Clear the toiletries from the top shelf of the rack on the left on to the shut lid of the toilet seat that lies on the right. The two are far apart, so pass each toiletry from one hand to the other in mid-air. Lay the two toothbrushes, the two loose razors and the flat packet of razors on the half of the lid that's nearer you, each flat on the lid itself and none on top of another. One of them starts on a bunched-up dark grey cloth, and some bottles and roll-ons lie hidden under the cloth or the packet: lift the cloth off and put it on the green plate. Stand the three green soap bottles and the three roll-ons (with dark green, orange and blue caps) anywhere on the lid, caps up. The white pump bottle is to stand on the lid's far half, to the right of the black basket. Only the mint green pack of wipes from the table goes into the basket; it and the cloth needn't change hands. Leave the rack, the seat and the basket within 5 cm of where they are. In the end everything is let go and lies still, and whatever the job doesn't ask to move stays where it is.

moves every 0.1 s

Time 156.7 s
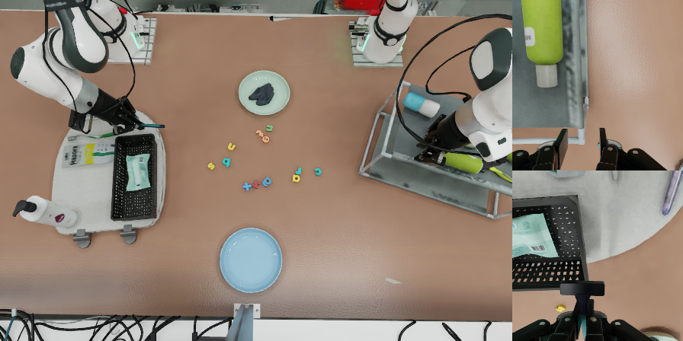C571 R406723367546589501498500600009e366591460 L610689332491600502465499406038e623594446

R470503515 L544499498500506495500
R465504517500498498491 L550500497500507495500
R473502515 L540500497501505496500
R471503515501498498491 L542500496501505496500
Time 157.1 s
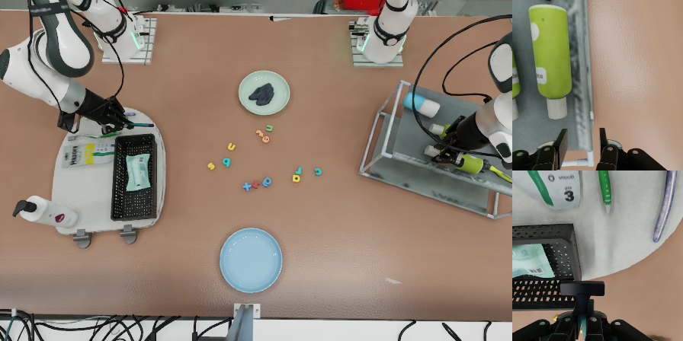C571 R397726369547588501497500600009e364591460 L621690331492600502461498408038e625594446

R470503515 L544501493501506496500
R466505516501498498491 L549501491501507495500
R472503514 L540500491501505496500
R470505515 L542500490501505496500
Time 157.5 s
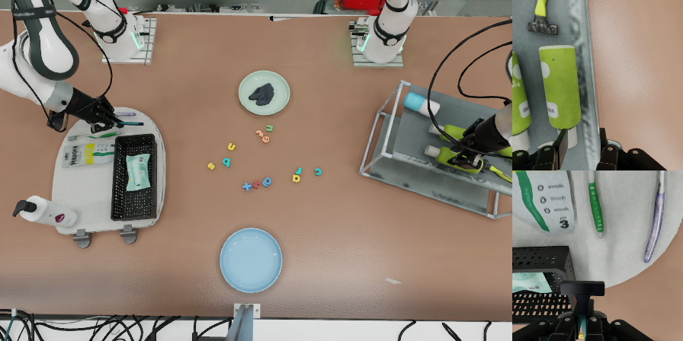C571 R387728371549587501497501600009e362591460 L632690330493600501457498410038e627595444

R468506515501497499491 L544500490501506496500
R464509516501496499491 L550500489501507495500
R470507515502496500491 L541499491501505495500
R468510515503496500491 L543499491502505496500
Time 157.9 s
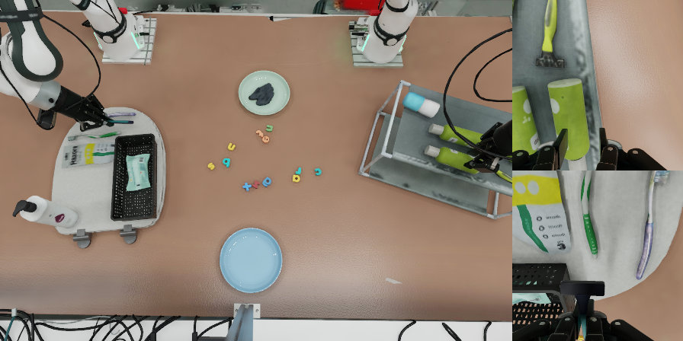C571 R379729373552586500497502600009e361591460 L644691327495600500454498411038e629596442

R465512515503496501491 L544500490502506496500
R460515516503495501491 L550500489502506496500
R467514515504496501491 L541500491502505496500
R466515515504496501491 L543500491502505496500
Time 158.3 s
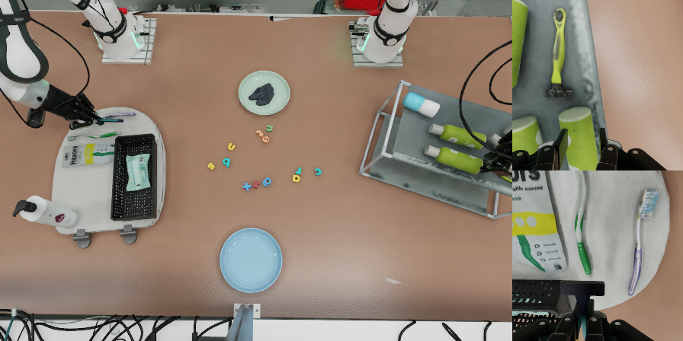C571 R369731375552585499496503600009e359591459 L655692325495600500450498413038e631598438

R464515514504495501491 L544499490501506496500
R462515514504495501491 L547499490501506496500
R467513511504495500491 L541499492502505496500
R469512510504495500491 L538499493502505496500
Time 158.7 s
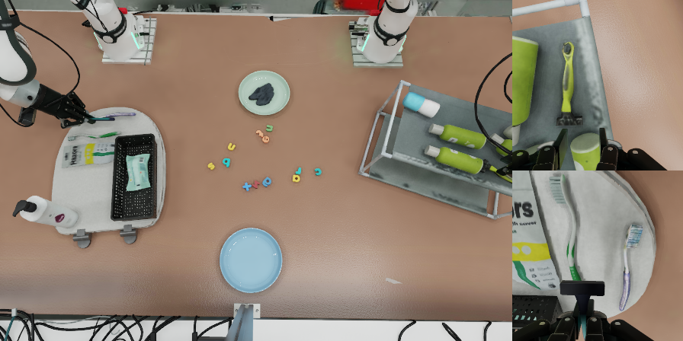C571 R360734378553585500495504600009e357592456 L666693323497600499447497415038e633600435

R473512509505495500491 L532499493502504496500
R475511509505495501491 L529498493502504496500
R478510508505496501491 L527498495502504497500
R480509508504496501491 L525497496502504497500
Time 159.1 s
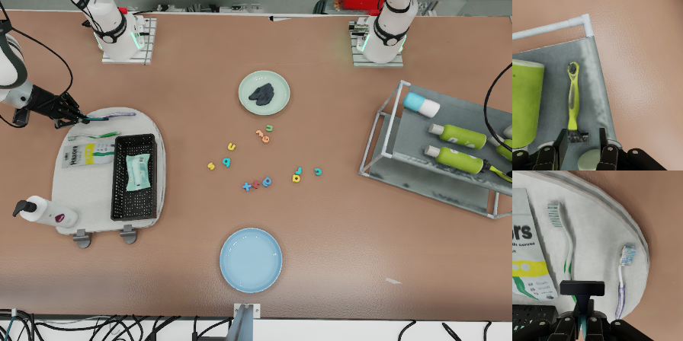C571 R355736379554584500494503600009e355593454 L672693321498600499445497417038e635601432

R483508508504496501491 L522497497502503497500
R484507508504496501491 L520497498502503497500
R485507508504496501491 L518497498502503497500
R485507508504495501491 L517498498502503497500
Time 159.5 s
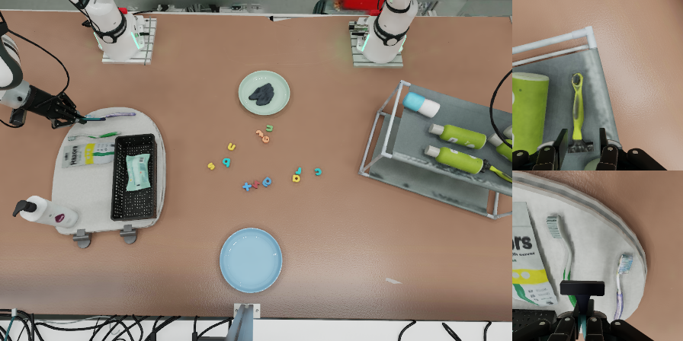C571 R352737379554584500494503600009e354593452 L676693321498600498443497418038e636602431

R485507508505495501491 L517498498503502497500
R487507508505496501491 L515498499503502497500
R490506507505496501491 L512497499503502498500
R492505507504496501491 L510497500502502498500
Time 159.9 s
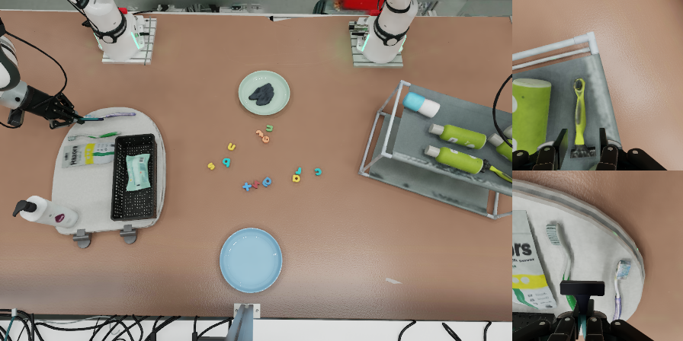C571 R350737380554584501494503600009e353594451 L678694320498600499443498418038e637603430

R493505507504496501491 L509497500502502498500
R493504507504496501491 L508496501502501498500
R493504507504496501491 L508496501502501498500
R494504506504497501491 L507497500502501498500
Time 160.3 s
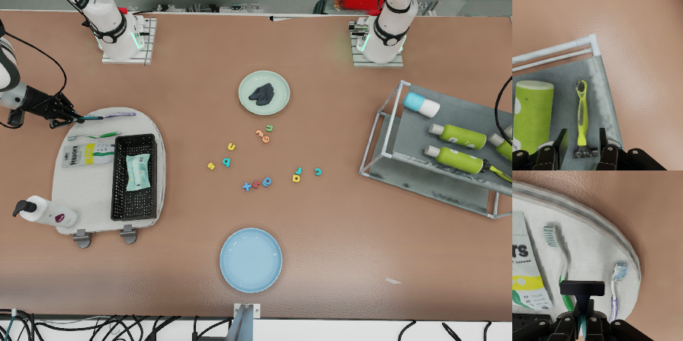C571 R349738381553585503491502600009e353594451 L679693321499600500442499418038e637603430

R496503503503499501491 L505498499
R498502501 L503500499
hold
hold
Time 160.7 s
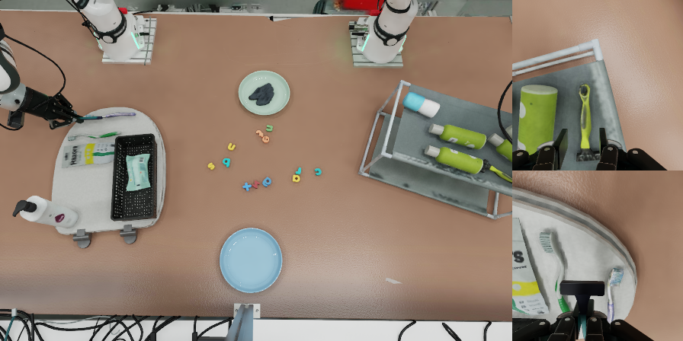C571 R348739381553585506490500599009e353594449 L681693320500600501442501419038e637604429

R501498500
R502498500
R502498500
R502499500
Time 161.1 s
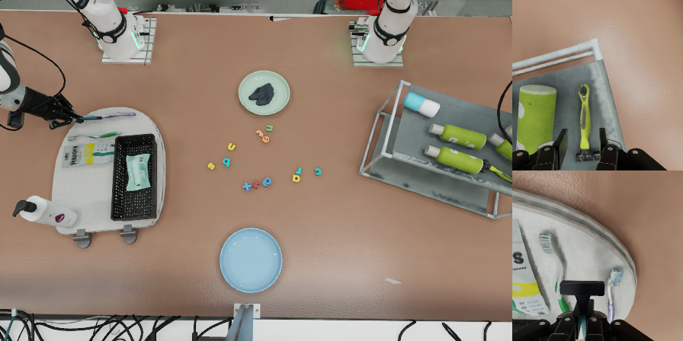C571 R348739381553585506491499600009e353594449 L681693320500600501442501419038e638604428

R502499500
R502499500
R502499500
R499507499499499500491 L503512499500501500493
R496513499 L507522498500501500493
R494518498499498500491 L510529496500501500493
R494518498 L508527495
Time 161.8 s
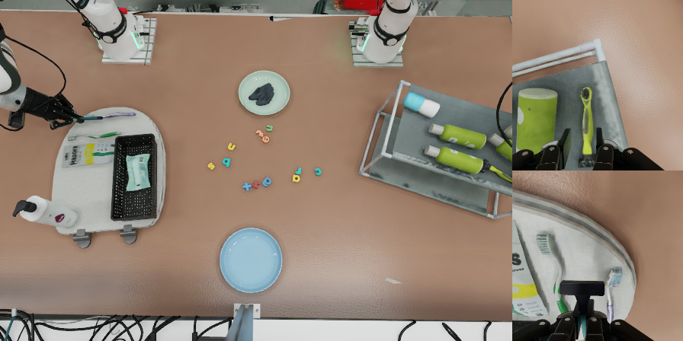C571 R348740382553585507490498600009e353595448 L682697321500600502441502419031e638605427

R495520497 L505526495
R498520496 L502523495
R500519495 L500520496
R501517494 L499518497
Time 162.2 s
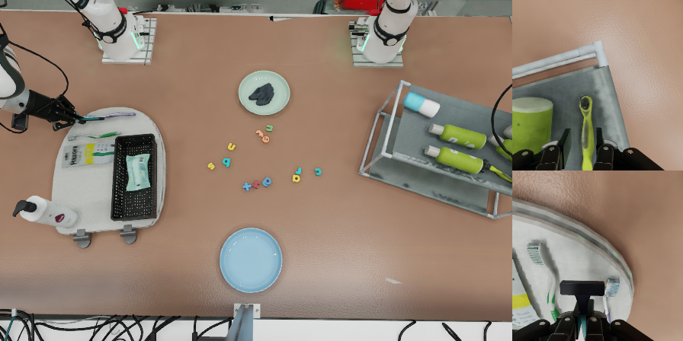C571 R347744383552585509489497599009e352596445 L683703320500600503441502419031e639607425

R502515493497499499491 L499517498
R502514492497500499491 L499516498
R503513491497500499491 L500515498
R503514491496501499491 L500515498
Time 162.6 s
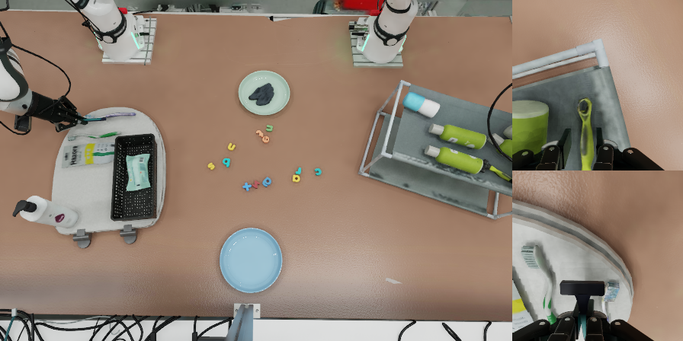C571 R348745383552585510488496599009e352597444 L683706320500600503441503420031e639608424

R503513491496501499491 L499514498
R502512492496501499491 L499511498
R501510493496500499491 L499508498
R501509492496500499491 L499506498
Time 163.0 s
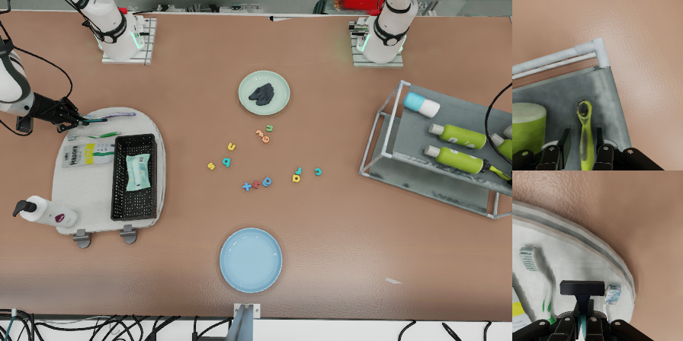C571 R348747383552585510488496599009e352597442 L684708320501600503441503420031e639608424

R501508492496501499491 L499505498
R501508492496501499491 L498505499
R501507494497501499491 L498503500
R501506496498500499514 L497501500499500501470
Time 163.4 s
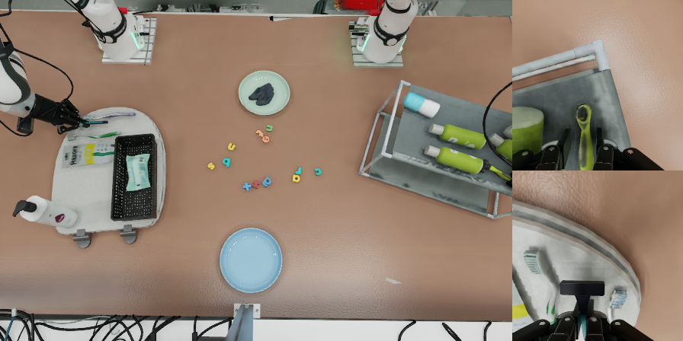C571 R349748382552585507489499599009e352598441 L684709319501600501441502420030e639608424

R500503497499500499511 L497499500499500501470
R500500498500500500511 L497498500499500501471
R500498499 L498499501500500501487
R500498500 L498499502500500501487
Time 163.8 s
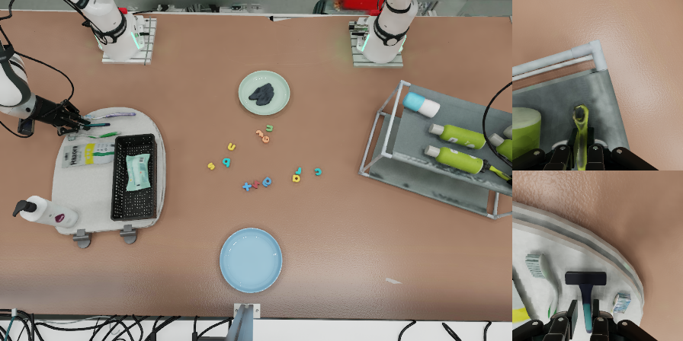C571 R349749381553585507488500599020e351598440 L684709319501600501440501420014e639608424

R501498501 L498499502500500501487
R500498501 L499499502
R500498501 L499499502
R500498501 L499499502
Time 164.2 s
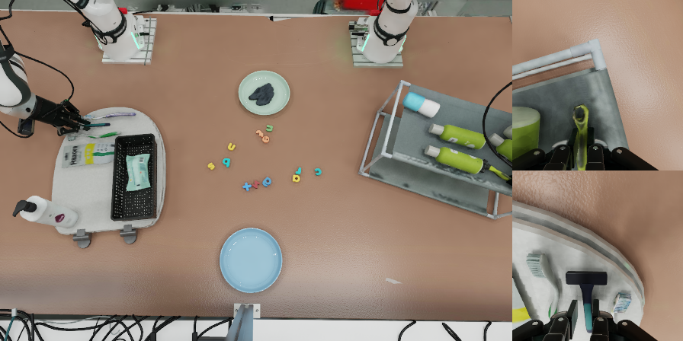C571 R349749381553585507488500599020e351598440 L683709319500600500440500420014e639608424

R500498501 L500499502
R500498501 L500499502
R500498501
R500498501
R500498501
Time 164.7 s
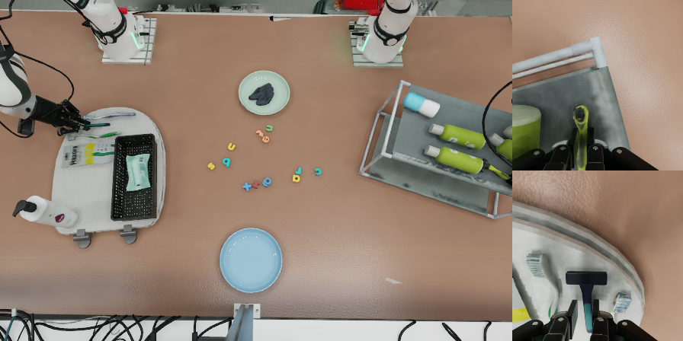C571 R349749381553585507488500599020e351598440 L683709319500600501441500420014e639608424

R500498501
R500498501
R500498501
R500498501
R500498501
R500498501
R500498501
R500499502
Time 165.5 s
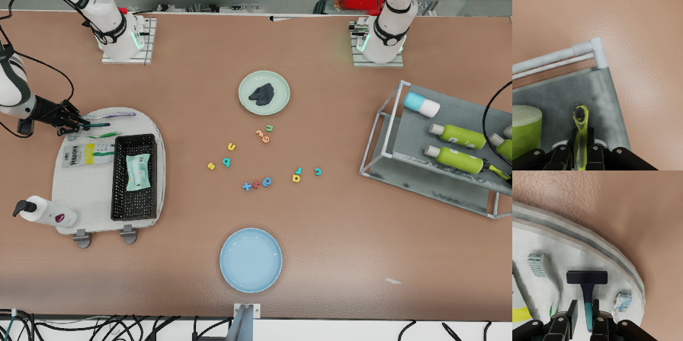C571 R349749380553585506489499599020e352598440 L683709319500600500441500420014e639608424

R501499502
R501500503
R501500503
R500500503
R500500503
R500500502
R500500502
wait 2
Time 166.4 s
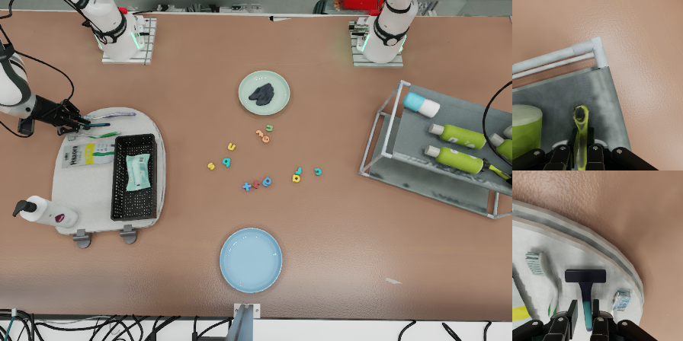C571 R349749381553585507489499599020e352598441 L683709319500600501441500420014e639608424

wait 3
R501486500 L500481499
R502472499 L500463499
R516462495 L491444501500499499490
R531456491498501501500 L483433502500498499490
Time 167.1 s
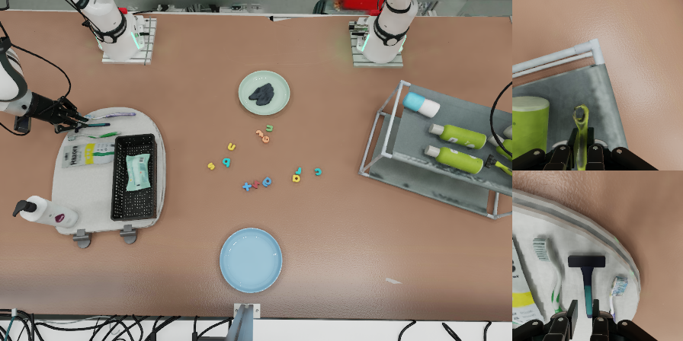C571 R350742380553585508489498599020e353596445 L682699320499600501440500420014e638606426

R540463491 L470447506500496499490
R544472492 L462465508501494499490
R543481494499501502500 L458482509501493499490
R529490495 L470497508502494498490
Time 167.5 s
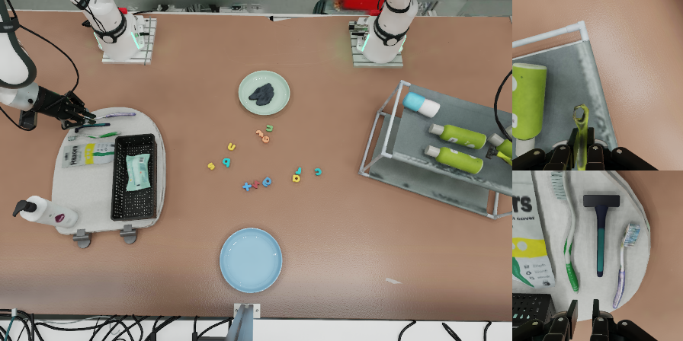C571 R363733379552585507489499599020e357592455 L670686321497600500442499418014e635602432

R527493493 L469504510502494498490
R527493490 L467506512502493499490
R532490487498502502500 L461506514501493499490
R527492487498503501500 L469504512501494498490
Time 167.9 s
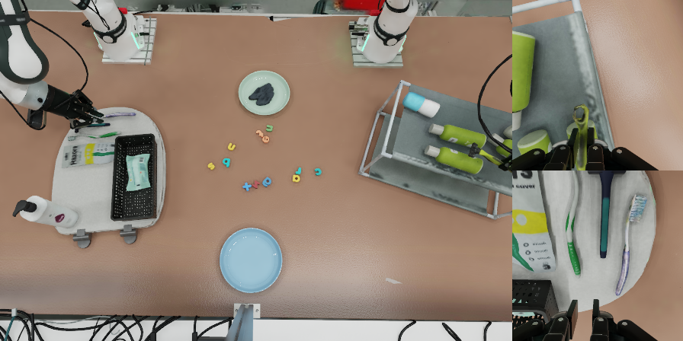C571 R371730378550586508488497599020e359591458 L659687323496600503446500416014e632600434

R531489487498503501500 L466503511500494498490
R533488487498503500500 L465502510499493498490
R537486486497503500500 L460503511499492498490
R530489487497503500500 L469504508499494498490
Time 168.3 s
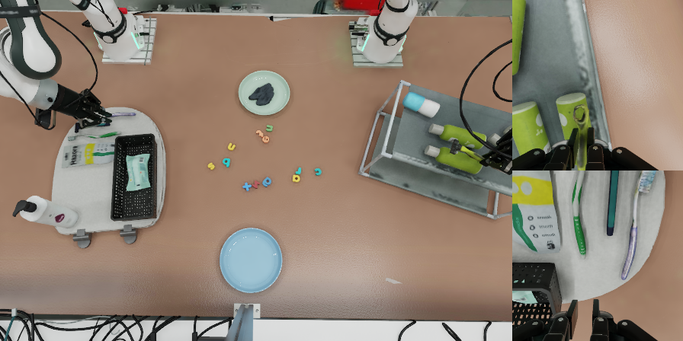C571 R379727376548587509488497599020e361591461 L647686326495600504449501414014e629598438

R532488486497504500500 L467504508499494498490
R534486486497504499500 L466504508498493498490
R538484485497504499500 L461505508498492498490
R532487486497504498500 L469504506498494498490
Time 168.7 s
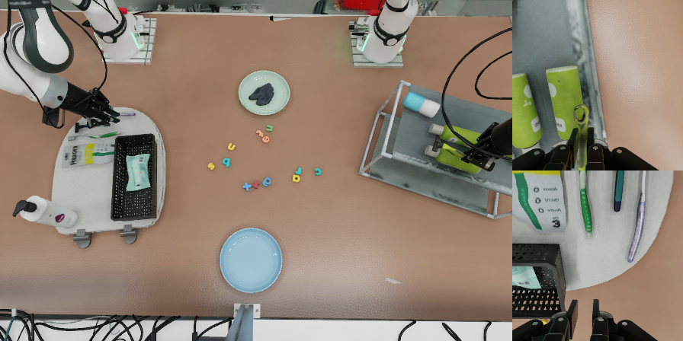C571 R387723375547588508489497599020e362590464 L636687328495600505453502412014e627596441

R534486485497504498500 L466504507498494499490
R535484484497504498500 L465503507498493499490
R539482482497504499500 L459504508498492499490
R534485483498503498500 L467503506498493499490
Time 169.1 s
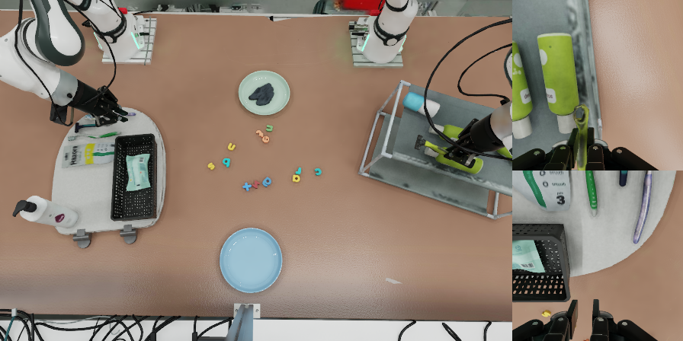C571 R396719374545589507491497600020e363590467 L625687331494600505456502410014e625595443

R536483482498503498500 L464503506498494500490
R536483482498503498500 L463503506498493500490
R540481481498503498500 L458504507498492501490
R534484483498503498500 L465503505498493501490
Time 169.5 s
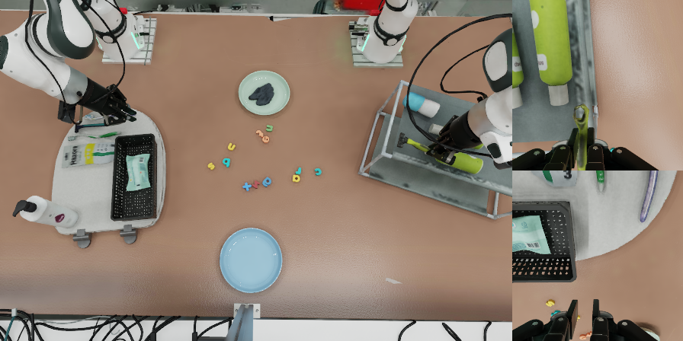C571 R404715371545589506492498600020e365590468 L614688333494600506459503409014e623595445

R535484483498503498500 L463503505498493501490
R536483483498503498500 L461503506498493501490
R540481482498503498500 L456503506497492501490
R534485484498502498500 L464503505497493501490
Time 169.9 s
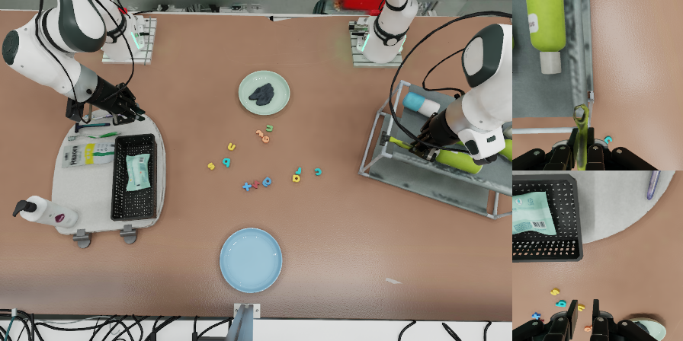C571 R413710369544590505493498600020e366590469 L603688335493600506463503407014e621594447

R536484484499502498522 L462503506498493501490
R536484484499502499522 L461503506498492501490
R540482483499502499520 L456503507498491502490
R533486484499502499508 L464503504498493502490
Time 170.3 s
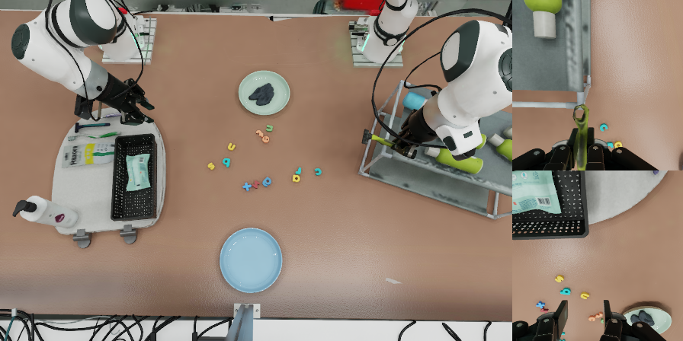C571 R422705368544590503495499600042e367590469 L591688337492600506467503406014e620594447

R534487484 L462503505498493502490
R534488483 L461503506498492501490
R538487482500501501500 L456503506498491501490
R532491483 L464503505498493501490
